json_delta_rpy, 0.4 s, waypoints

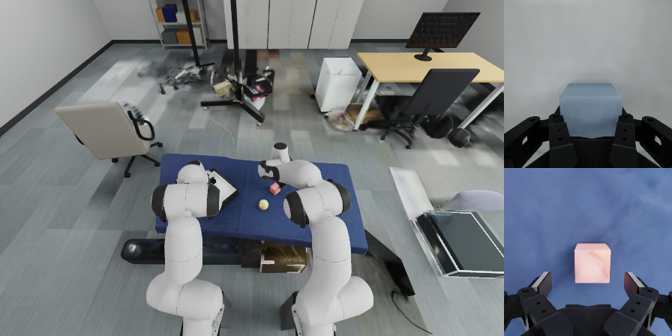R 659 -106 91, 0 1 -100, -76 -65 0, 85. L 577 338 33, 0 0 -100, -68 -74 0, 43. Camera -94 12 1149, 64 2 -77, 3 -100 -1

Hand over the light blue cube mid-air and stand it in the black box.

{"right": {"position": {"x": -0.2, "y": -2.1, "z": -6.0}, "rotation": {"roll": -0.3, "pitch": -0.2, "yaw": 0.0}}, "left": {"position": {"x": 1.4, "y": 1.5, "z": -3.7}, "rotation": {"roll": 0.1, "pitch": 0.0, "yaw": -0.2}, "grip": 0.04}}
